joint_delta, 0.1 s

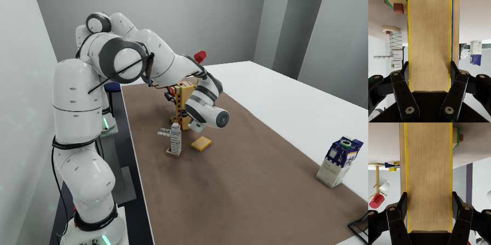R joints 26 13 -6 -126 89 114 44, 476 -8 133, -7 93 -35, -100 -8 0, 64. L joints -8 3 -7 -138 -89 116 -41, 471 103 130, 8 -94 -34, 100 8 0, 64. Camera 146 -903 647, 28 80 -53, 95 -33 0

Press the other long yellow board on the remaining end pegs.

R499511501510501498503460 L500500500500500500500460
